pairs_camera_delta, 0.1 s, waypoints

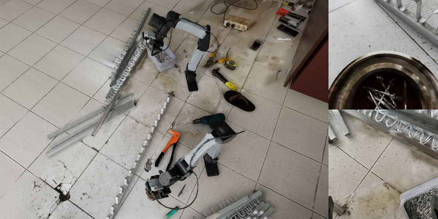R -77 -392 1402, -48 52 70, -12 -84 53, 98. L -63 429 1130, -69 62 38, -42 -76 49, 73. Camera 1282, 0 -53 -85

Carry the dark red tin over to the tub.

R: position x=+0 y=+0 z=+0 grip=+1 | L: position x=+0 y=-69 z=-16 rotation rx=+0.5 ry=+2.5 rz=+3.5 grip=-6
